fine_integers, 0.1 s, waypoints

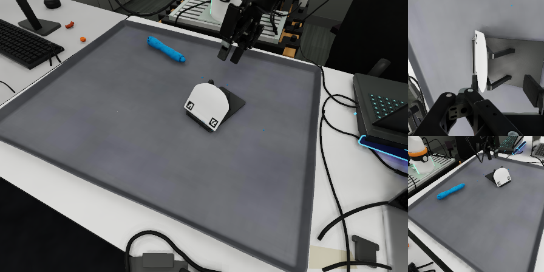R 493 182 131, 51 -20 -84, -78 29 -55, 60. Camera 903 304 414, -52 -23 -83, -43 90 2
49280,18219,13083,-15585,22530,-6798,6032

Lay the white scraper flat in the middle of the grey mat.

50307,18771,12921,-15597,22283,-6719,6004
